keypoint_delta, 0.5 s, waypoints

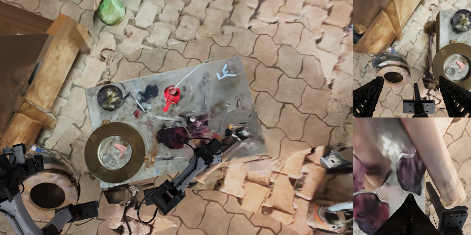R 124 1387 42, 3 100 -2, 11 -3 -99, 0. L -618 1150 33, -11 89 43, 98 2 22, 94. Camera 1457, 0 98 18, 100 0 0

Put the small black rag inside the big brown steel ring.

R528495499492500505491501504 L500500500505500501496500499
